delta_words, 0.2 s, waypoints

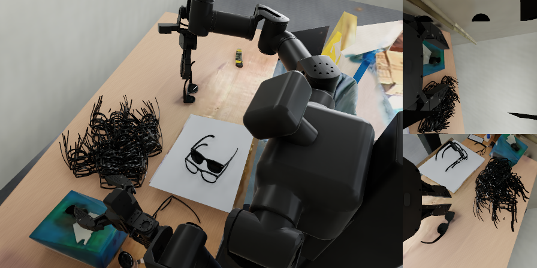R -66 809 993, -11 95 -29, -27 25 93, 21. L -311 749 406, -82 25 52, 54 2 84, 108. Camera 1008, 0 77 64, 100 -1 0

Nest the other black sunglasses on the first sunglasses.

R right 5 up 5 away 23 tipnear 1 cw 10 tipright 2 open 1
